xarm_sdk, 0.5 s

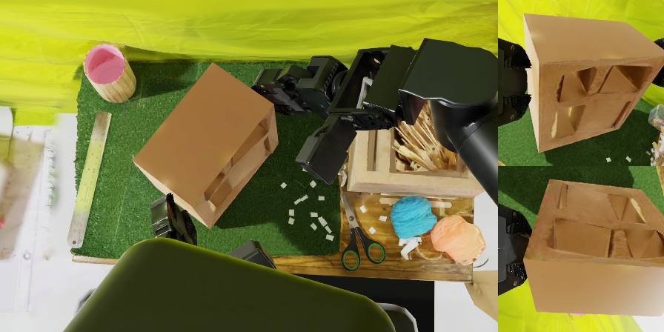R 420 -15 166, 13 62 -78, 41 68 61, 0. L 246 108 168, 69 16 -70, -54 -53 -66, 0. Camera 133 -5 1257, 16 1 -99, 5 -100 0
right.set_servo_cartesian([420.3, -15.3, 165.7, 141.9, -9.3, 156.1])
right.set_gripper_position(0)
left.set_servo_cartesian([245.6, 107.9, 167.6, -137.0, -16.1, -60.4])
left.set_gripper_position(0)

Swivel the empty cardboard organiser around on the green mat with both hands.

right.set_servo_cartesian([373.5, -32.8, 168.4, 140.4, -9.7, 138.8])
left.set_servo_cartesian([262.9, 120.2, 174.8, -134.9, -17.7, -79.8])
